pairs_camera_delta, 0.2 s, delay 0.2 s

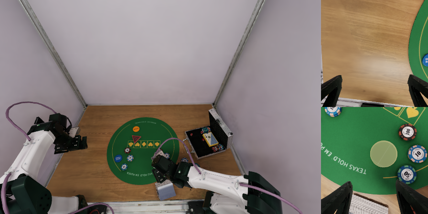R -4 337 699, -34 29 89, 82 -37 44, 57. L -453 224 690, -4 57 82, 98 -14 15, 88. Camera 817, 1 -69 -72

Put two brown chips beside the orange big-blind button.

R: position x=+63 y=+1 z=-8 rotation rx=+5.7 ry=-4.9 rz=-2.7 grip=+1 | L: grip=+1
